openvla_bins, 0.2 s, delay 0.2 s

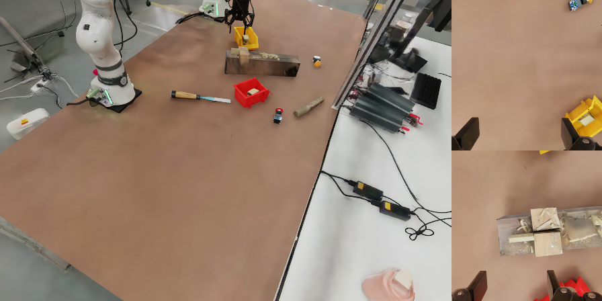R 58 -590 1236, -8 60 80, 100 9 3, 68. L 484 -1018 1325, -13 53 84, -48 71 -52, 87. Camera 870, 6 -60 -80

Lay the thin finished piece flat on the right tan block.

128 125 133 128 125 125 199 128 128 128 128 128 128 255
